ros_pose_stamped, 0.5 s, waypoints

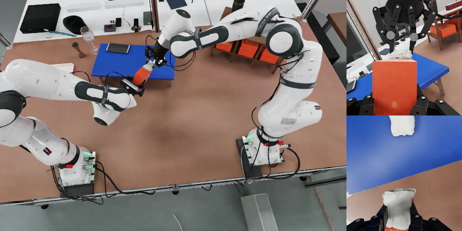R 433 63 255, -4 52 -85, -58 -71 -40, 37. L 365 127 227, 82 -49 -28, -57 -75 -34, 50. Camera -320 -10 1136, 43 -3 -90, -10 -99 -2
right_pose: {position: {x: 0.4328, y: 0.0631, z: 0.2551}, orientation: {x: -0.919, y: 0.287, z: 0.101, w: 0.251}}
right_gripper: {position: 0.0369}
left_pose: {position: {x: 0.3647, y: 0.1271, z: 0.2273}, orientation: {x: 0.718, y: -0.350, z: 0.600, w: 0.053}}
left_gripper: {position: 0.0497}

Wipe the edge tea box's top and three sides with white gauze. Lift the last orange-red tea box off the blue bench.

right_pose: {position: {x: 0.3787, y: 0.0781, z: 0.2651}, orientation: {x: -0.922, y: 0.276, z: 0.119, w: 0.244}}
right_gripper: {position: 0.0000}
left_pose: {position: {x: 0.3650, y: 0.1269, z: 0.2277}, orientation: {x: 0.717, y: -0.348, z: 0.602, w: 0.051}}
left_gripper: {position: 0.0105}
